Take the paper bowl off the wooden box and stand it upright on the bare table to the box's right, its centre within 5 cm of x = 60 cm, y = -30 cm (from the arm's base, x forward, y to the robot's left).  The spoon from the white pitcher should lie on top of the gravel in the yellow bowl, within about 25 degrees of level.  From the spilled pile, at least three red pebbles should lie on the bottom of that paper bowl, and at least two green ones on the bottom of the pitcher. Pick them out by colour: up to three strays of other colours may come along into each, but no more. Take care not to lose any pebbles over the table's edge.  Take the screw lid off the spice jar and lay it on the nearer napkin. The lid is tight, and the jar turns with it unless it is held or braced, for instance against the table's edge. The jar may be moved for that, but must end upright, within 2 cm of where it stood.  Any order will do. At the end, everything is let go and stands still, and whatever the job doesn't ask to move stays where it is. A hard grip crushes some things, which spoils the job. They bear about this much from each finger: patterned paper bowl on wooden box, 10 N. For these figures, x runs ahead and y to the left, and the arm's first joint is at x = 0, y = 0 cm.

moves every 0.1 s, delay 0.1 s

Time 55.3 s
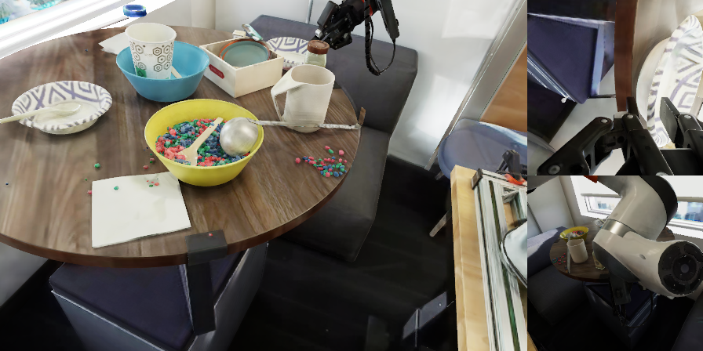C542 R544590472435567464443426466026e606485392

R508451486509490488500
R500451477510488485500
R497453472512488483500
R497459467513489482500
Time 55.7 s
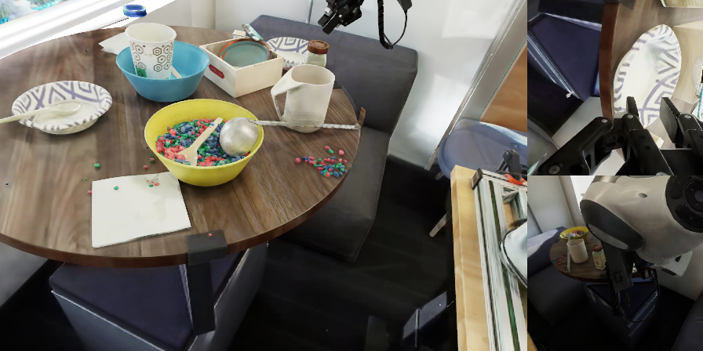C542 R544576469446577465440436452026e608477385

R499464465515489482500
R500472460515489482500
R500478456516489482500
R500487453515489482500
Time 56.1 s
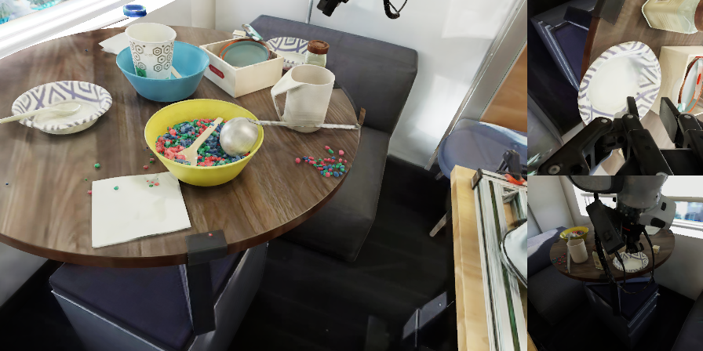C542 R541566460464589472439455435026e610469372

R499493451515490483500
R498497451515490484500
R498498452515490485500
R501498465511494489500
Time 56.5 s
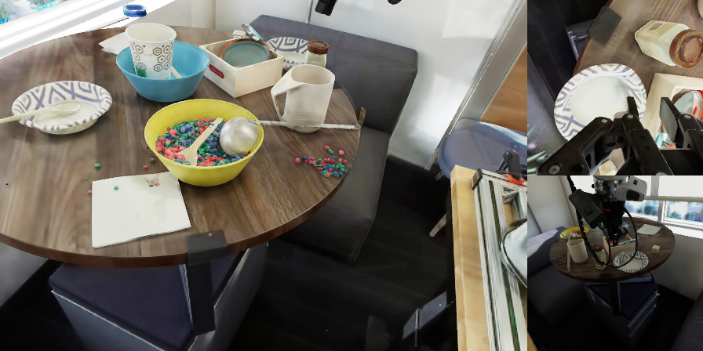C542 R538564446482597482442475423026e614463362

R502498470510495490500
R504498475509495491500
R503499478509495491500
R502498481508496492500
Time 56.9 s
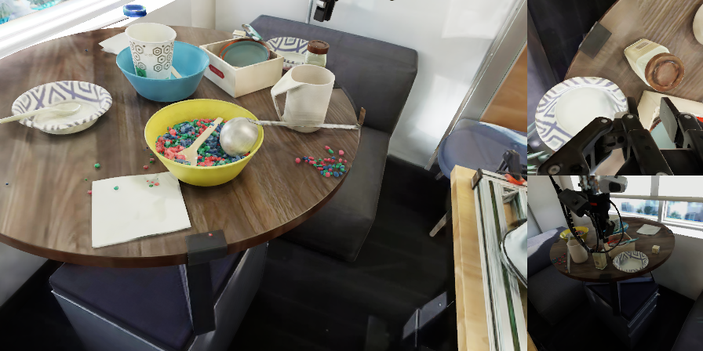C542 R537564437491599489446486417026e617461356

R502501485507498494500
R502503489506498495500
R503504492506499495500
R504504494505499495500
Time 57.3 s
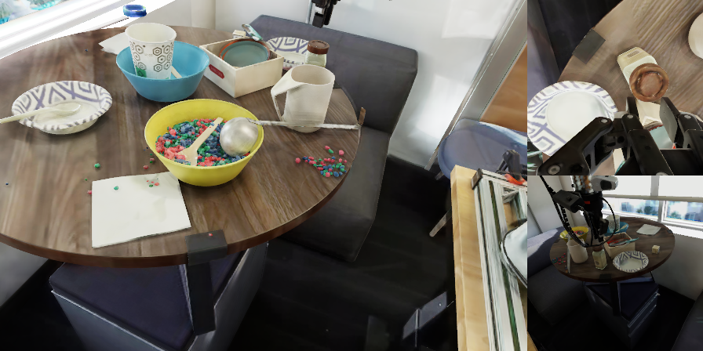C542 R536565432495600494448492415026e619460353

R503504495505499496500
R502503495505499496500
R502503495505499496500
R503501497504500497500
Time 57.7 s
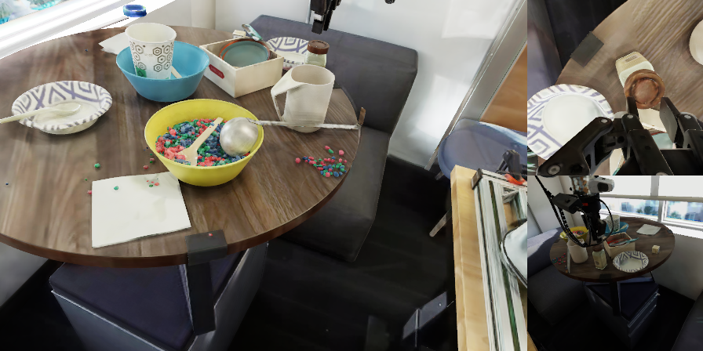C542 R536567429498600496450496414026e619460353

R503499499504500497500
R504498501503501498500
R504497502503501498500
R503497502503501498500
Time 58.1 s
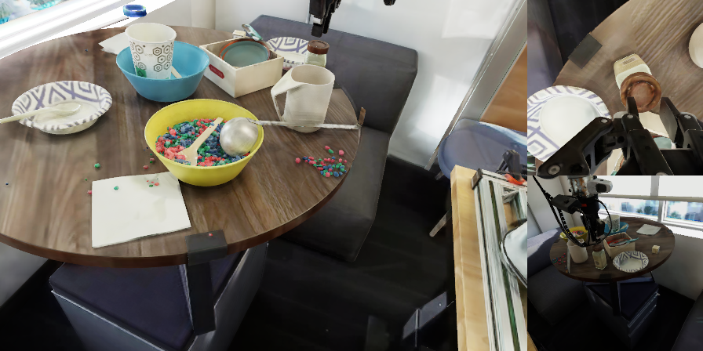C542 R536567428499600497450497413026e619460352

R503497503503501498500
R502498502
R502499501
hold
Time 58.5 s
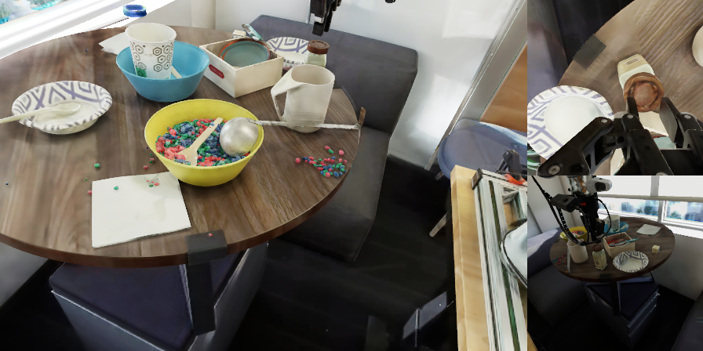C542 R536567429500600499450500414026e620460352

hold
hold
hold
hold
R499504500500500500534
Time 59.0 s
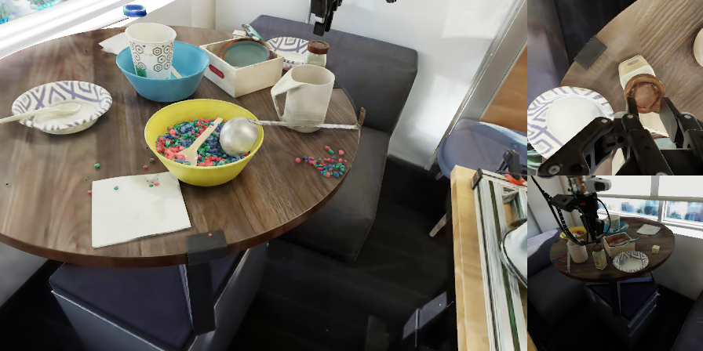C542 R537567429501600500449500414026e620460352

R498507499500500500534
R498513499500500500532
R498516500500500500522
R498517500500500500513
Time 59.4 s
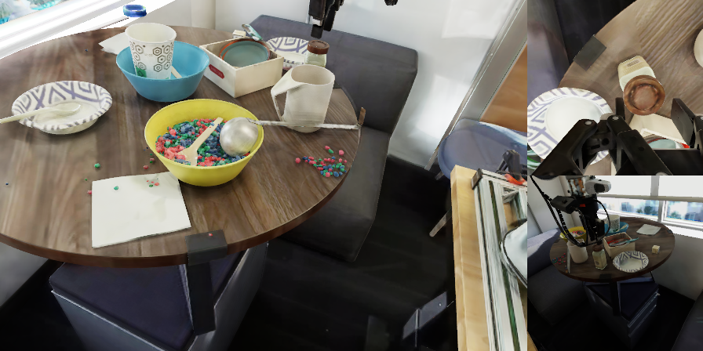C542 R537569429500600500450500414056e620460352

R498517502
R497516502
R497515503
R496515503
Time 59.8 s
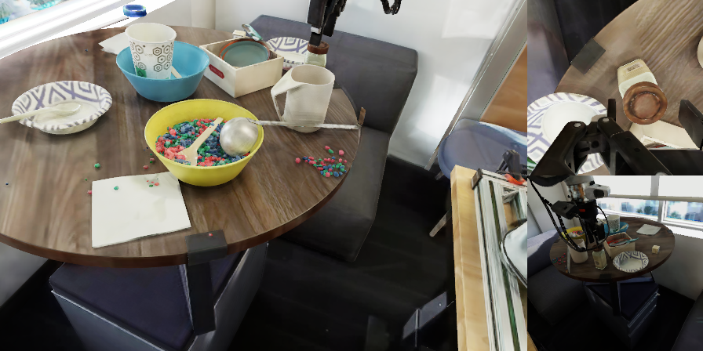C542 R537572428500600501450500414060e619460352

R496515503
R496512503
R496509503
R496507503
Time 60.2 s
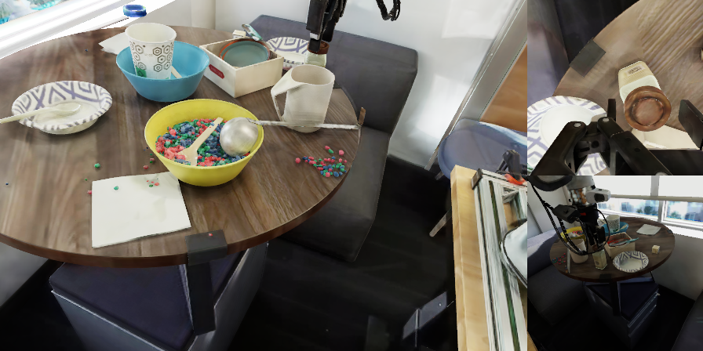C542 R537575428500600501450501414060e618460353

R496505503
R496504502
R496503502
R496501502
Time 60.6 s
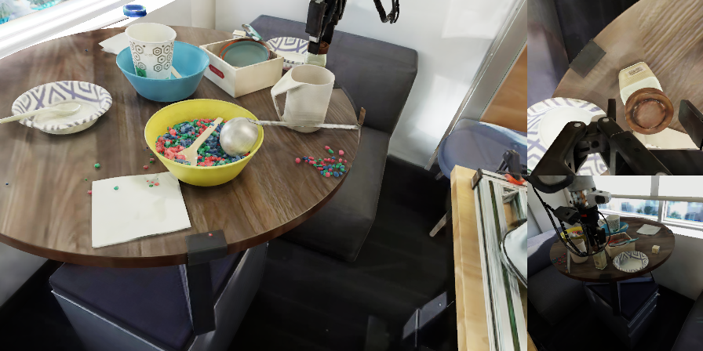C542 R537576428501600501450501414060e617460353

R496499502
R497498501
R498499500
hold
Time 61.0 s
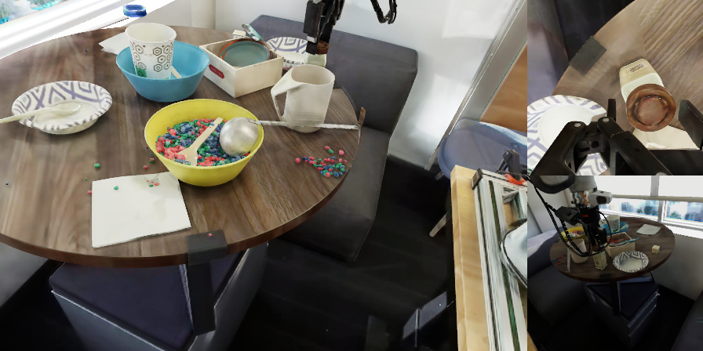C542 R536576429500600501449501414060e616461354

hold
hold
hold
hold
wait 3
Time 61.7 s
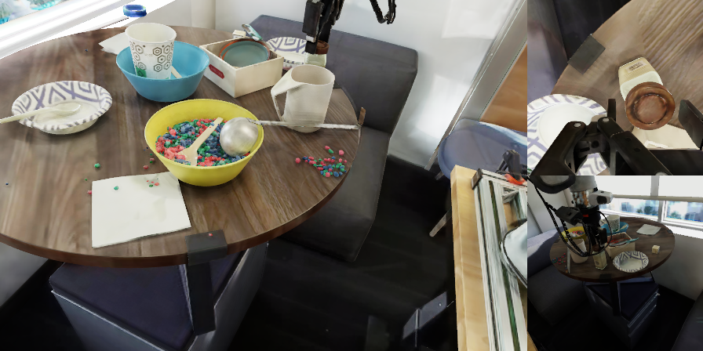C542 R536576429500600500449500414060e616461354

hold
hold
R501499499499500500460
R501499500499500500460
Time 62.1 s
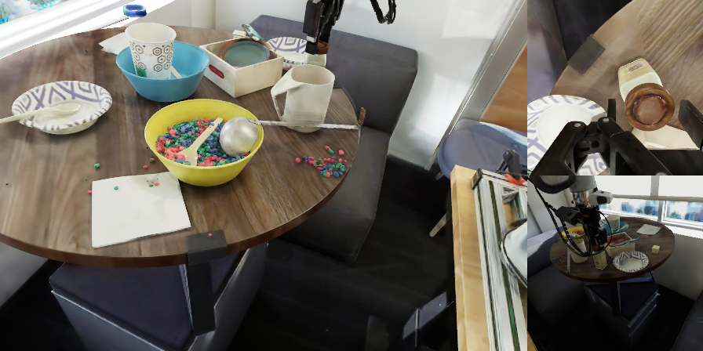C542 R536576429500600500450500414058e616461354

R501499500500500500460
R500499501500500500460
R501499501500500500460
R501499501500500500460
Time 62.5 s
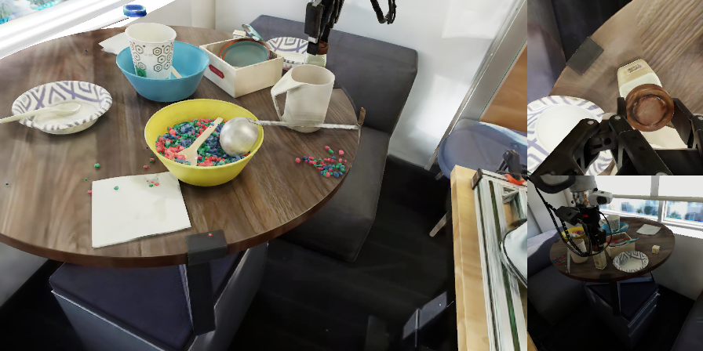C542 R536576429500600499450500414044e616461354

R501499501500500500460
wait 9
R503490501500509500490
R506481502500517500490
R516481505500524500490
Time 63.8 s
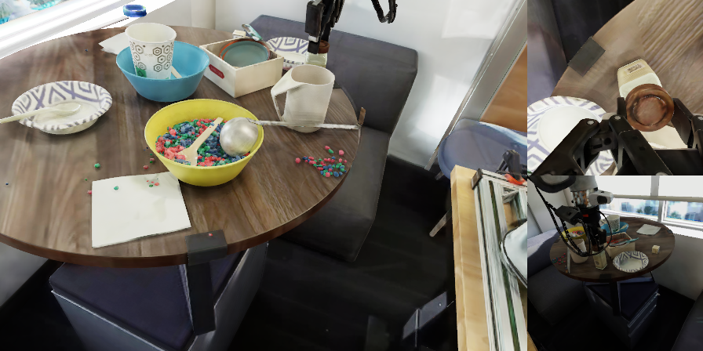C542 R537575429501600499446499416044e617461354

R525484506501528500490
R534490507501529500490
R540495507501530499490
R543498506501530499490
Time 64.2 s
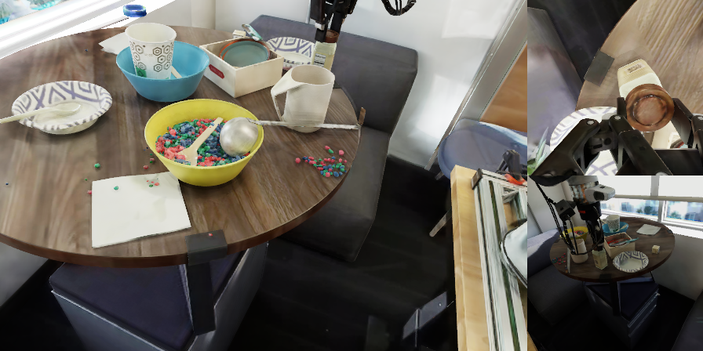C542 R543571434500600498425498434044e620460353

R544499505502530499490
R544499504502530499490
R544499504503530499490
R541502503503530499490
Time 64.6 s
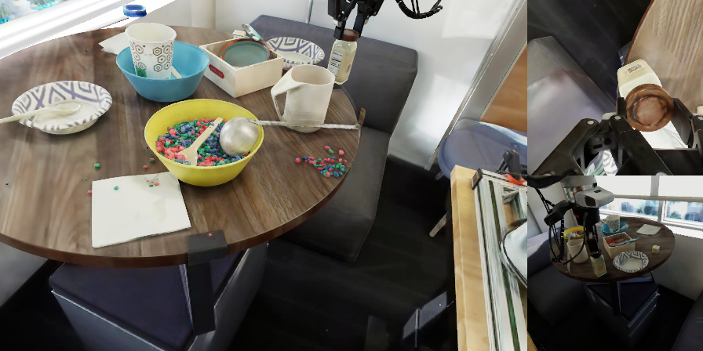C542 R555571437499600497409498458044e624459352

R538504503503529499490
R527515500503529499490
R517524498503529499490
R508533497504530499490
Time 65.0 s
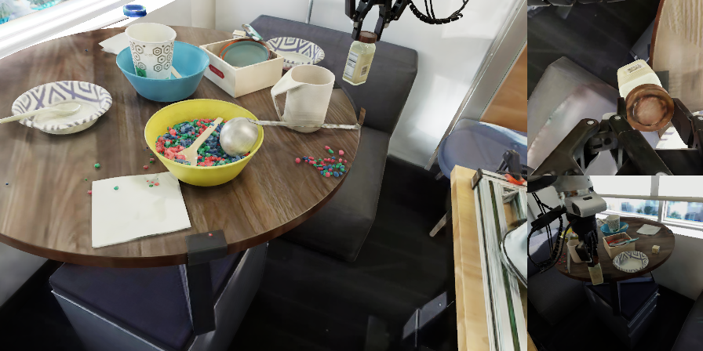C542 R564573439499600496401499486044e627459351

R502539497504530498490
R498546498503522498490
R495550498503515499490
R493548498503508499490
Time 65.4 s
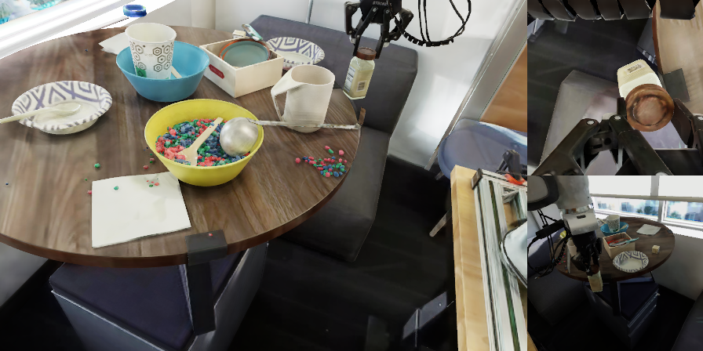C542 R565582438500600497400500507044e625459353

R492544497503505500490
R489532496502504500490
R486521495502503501490
R478511493502503501490
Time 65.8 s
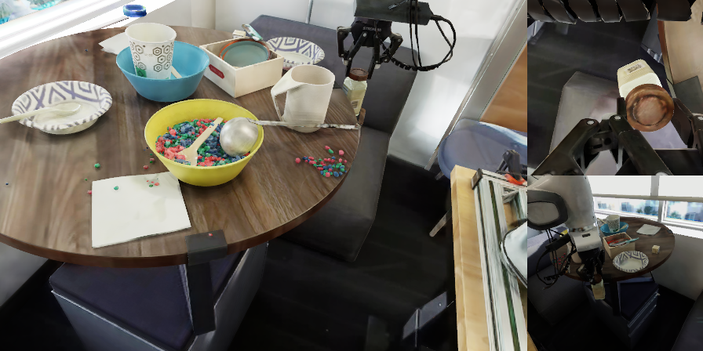C542 R564594438502600498401502510044e618461358

R470505491502503502490
R466503491502503501490
R466503492502502501490
R461502490
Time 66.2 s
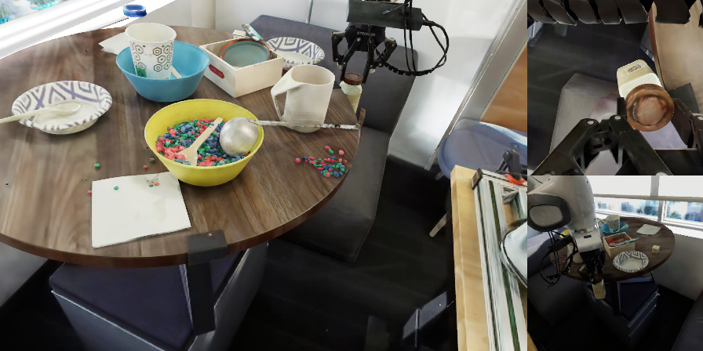C542 R561595437502600498401502512044e617462358

R458502489
R455501487502501502490
R452500486502501502490
R450500485503500503490
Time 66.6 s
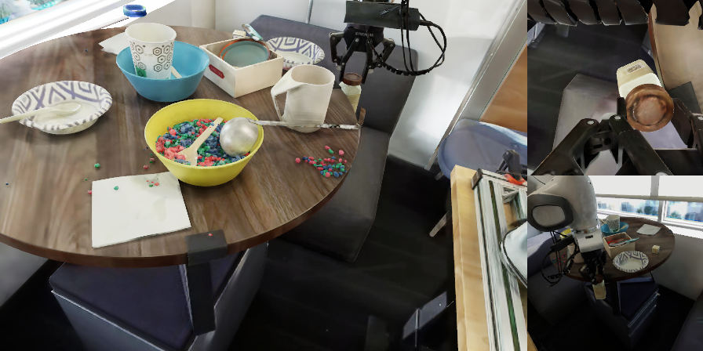C542 R561596438503600497401503513044e616462359

R447500484503500503490
R445499483503500504490
R445499483503496504490
R445499483503491504490
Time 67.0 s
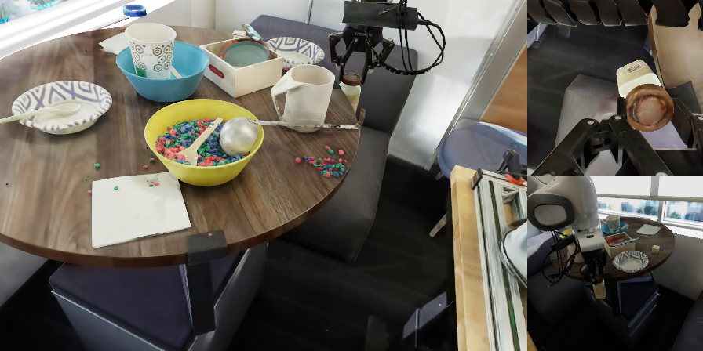C542 R561596438504600497401504512044e615462359

R445499483503483505490
R445499482502476505490
R445499482502471505490
R445499482502469506490
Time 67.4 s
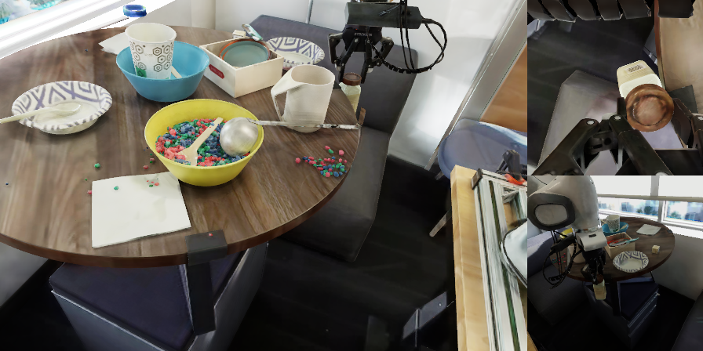C542 R561596438505600497400505496044e615463360

R445499482502468506490
R445499482502468506490
R445499482502468506490
R445499482502468506490
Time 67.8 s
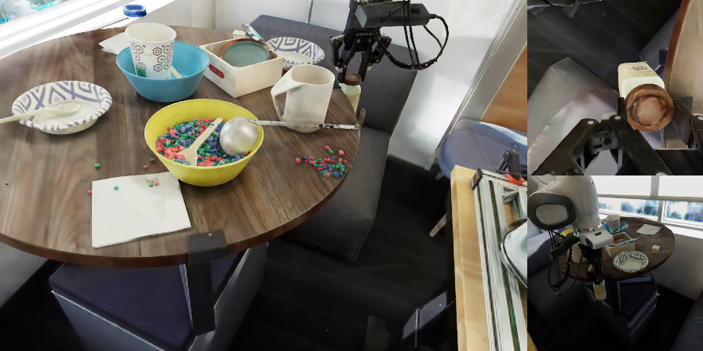C542 R561596438506600497405504468044e615463360

R445500482502468506490
R445500482501468506490
R445500482502477506490
R445500482502485506490
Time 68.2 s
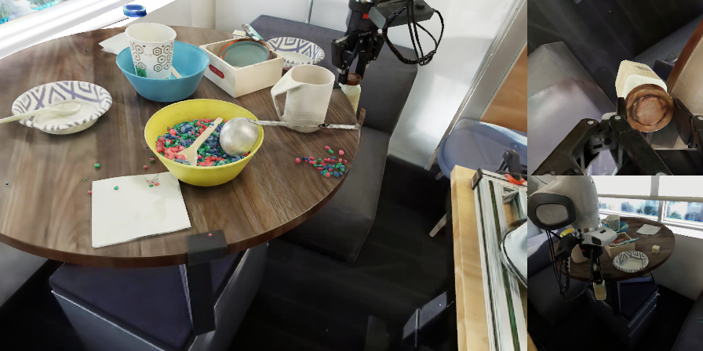C542 R561596438506600497417503444044e615463360

R445500482502491506490
R445500482502494506490
R445500481502495506490
R445500482502496506490
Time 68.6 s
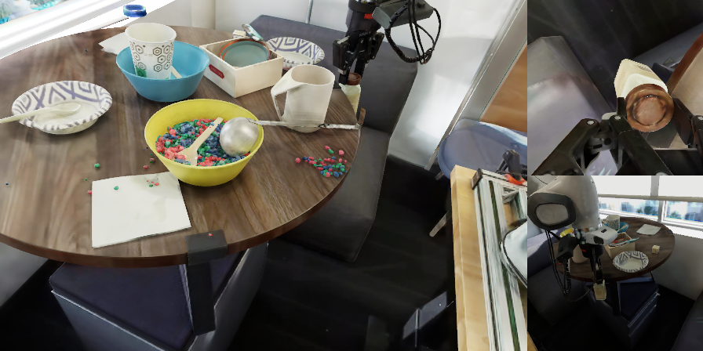C542 R561596438506600498420503440044e615463360

R445500481502496506490
R445500481502496506490
R459500485502496506490
R473500489502496506490
R486500492502497506490
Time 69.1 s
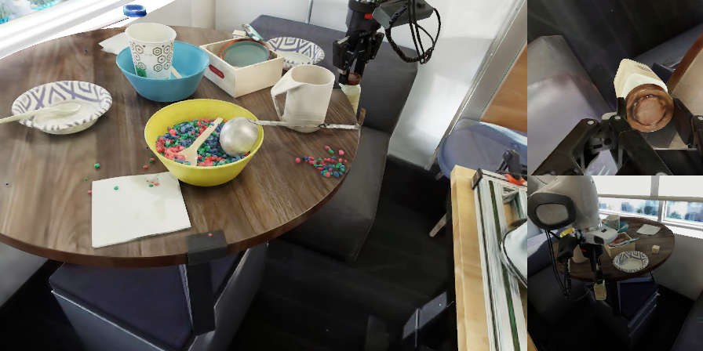C542 R561596438506600498421503439044e615463360

R499500496502497506490
R504495497502498506490
R509489497502499505490
R509476496502502504490
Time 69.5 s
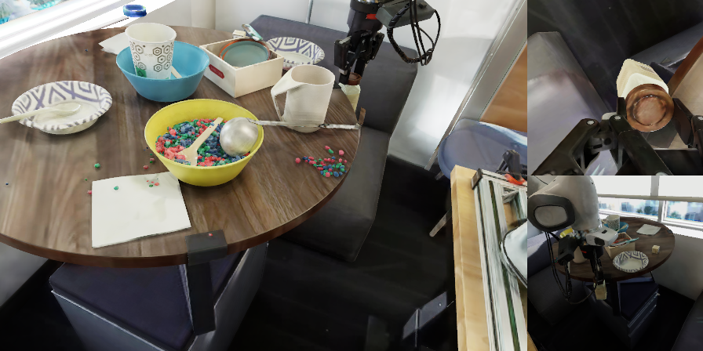C542 R561596439503600497422501438044e616462359

R509466495502505503490
R508457493502508502490
R507451491502511501490
R507449492502513501490
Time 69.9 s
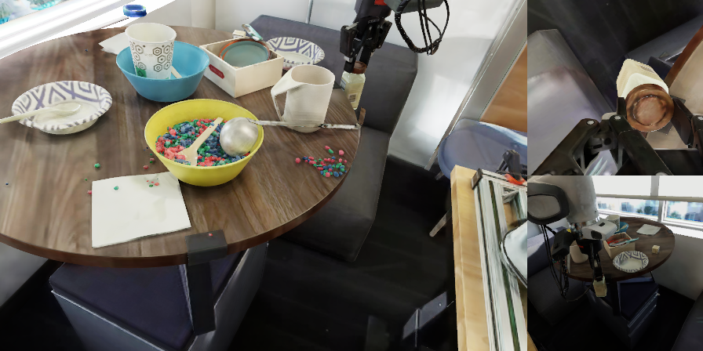C542 R562586439500600498419499442044e621460355

R507448494502513500490
R498457493502514499490
R487466491502515498490
R474481488502515497490
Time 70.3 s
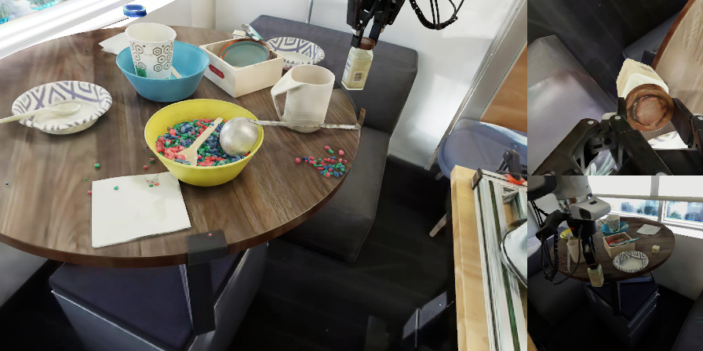C542 R561572438498600498412497453044e627459350

R464493485502515497490
R459501484502514497490
R457505485502514497490
R456507487501514497490
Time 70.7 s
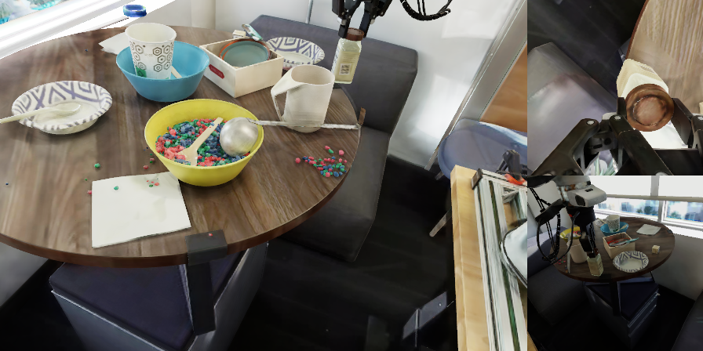C542 R550570433498600498407497464044e625459350

R455507488501514497490
R462511492501512497490
R469515494501510497490
R480518497501507498490
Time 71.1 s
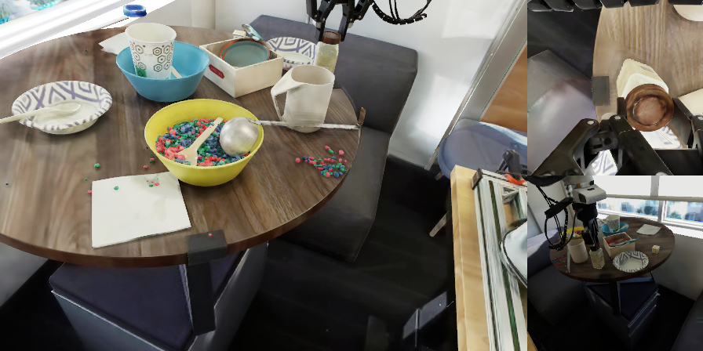C542 R539572429499600498403498474044e620460352

R487520499501505498490
R492515501502504499490
R492510502502503500490
R493506501503503500490
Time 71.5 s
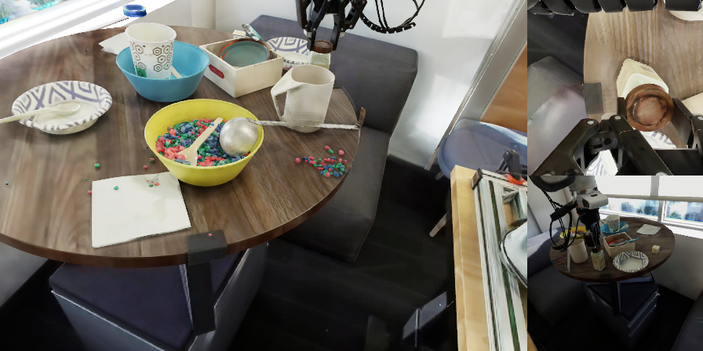C542 R538576429501600497403500476044e617461354

R493504501503503500490
R493505500503482501490
R493505500502462501490
R495504500502444501490
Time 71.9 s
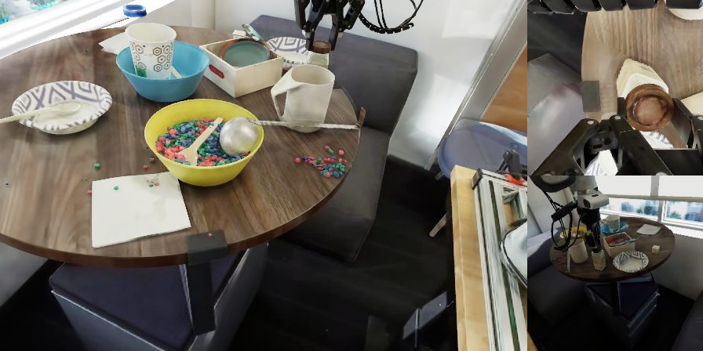C542 R537576429500600498407500464044e617461354

R498504501502436501490
R498503501501433501490
R498504501501432501490
R498504501501432501490
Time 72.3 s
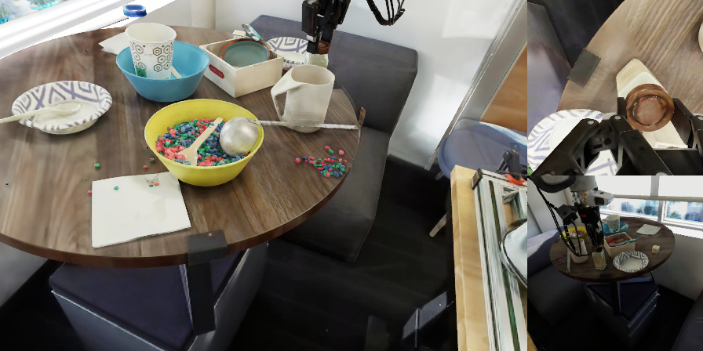C542 R537576429501600499449500414044e616461354

R498504501500431501490
R497500501500451501490
R497496500500471501490
R498488499500487501490
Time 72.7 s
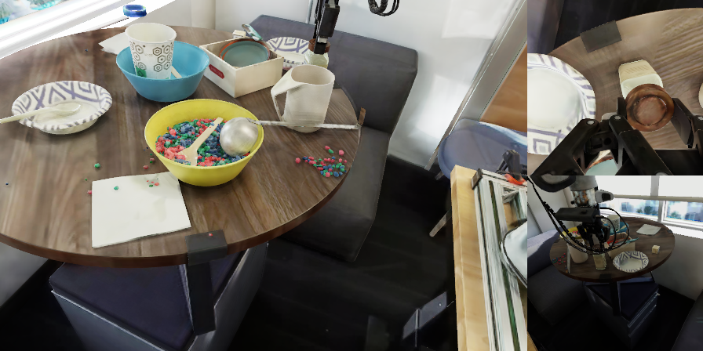C542 R536575429501600500501500400044e616461354

R499481499499494500490
R500472497499497500490
R501466497
R502473496
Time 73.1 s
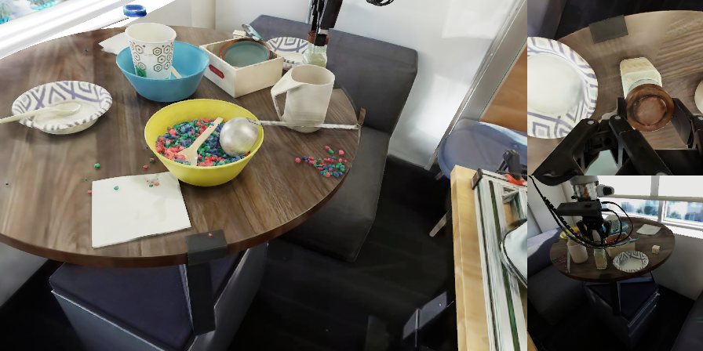C542 R535569430501600500505500400044e617461353

R504483495
R504494495
R504499495
R504501495
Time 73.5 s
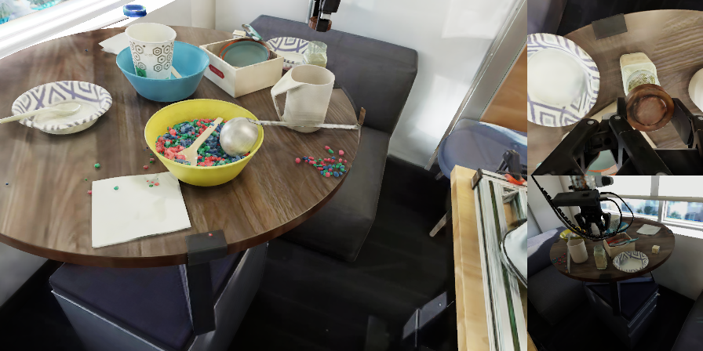C542 R535565430500600500505500400044e619460352

R504501495
R504501496
R503500496
R502500497
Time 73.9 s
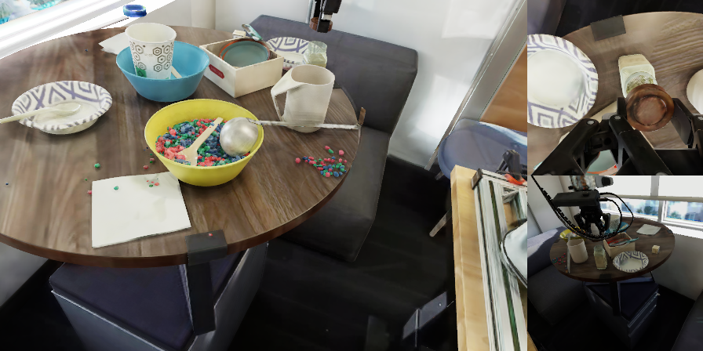C542 R535565430501600499506499400044e619460352

R502500497
R502500497
R501500498
hold
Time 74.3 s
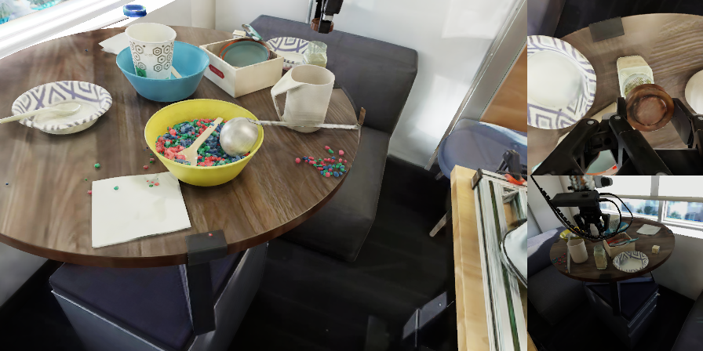C542 R536565429501600499506499400044e619460352

hold
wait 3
R495500495500499500490
R490500489500497500490
R482499478500495501490
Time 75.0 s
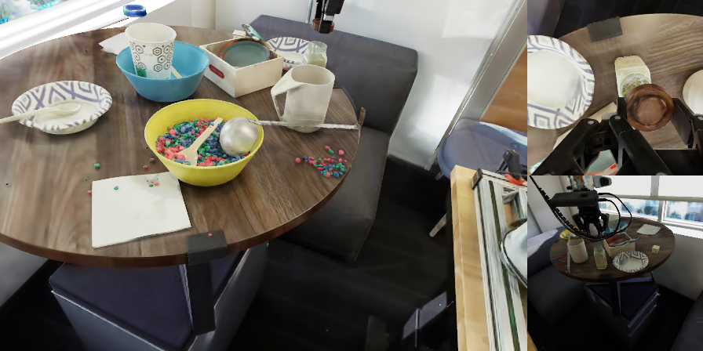C542 R535565428501600499507499400044e619460351

R476498470500494501490
R472498464500493501490
R470498461500493501490
R470499461500494500490
